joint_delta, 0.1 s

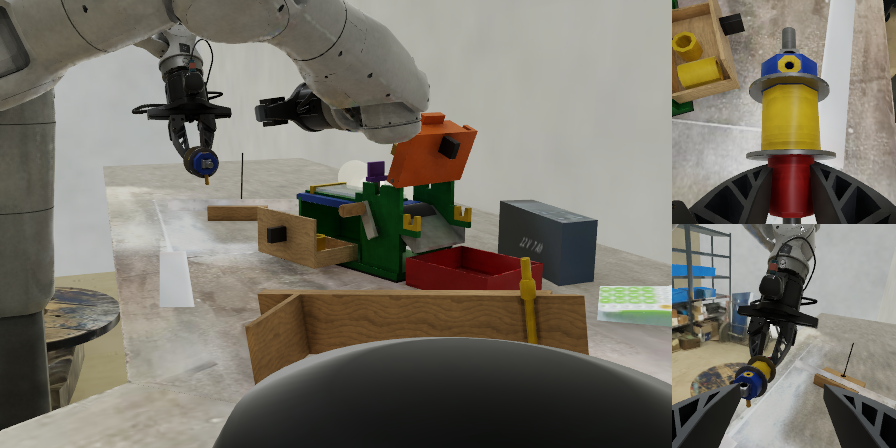R joints 21 -49 -41 -87 101 -28 68, 385 14 245, -30 95 -9, 95 30 9, 53. L joints -89 -45 101 -121 -72 -1 -55, 296 212 162, 1 -51 -86, -100 -3 0, 26. Camera 49 -1060 294, 37 91 -19, 93 -37 0

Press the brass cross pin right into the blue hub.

R499500500500500500500501 L500500500500500500500486
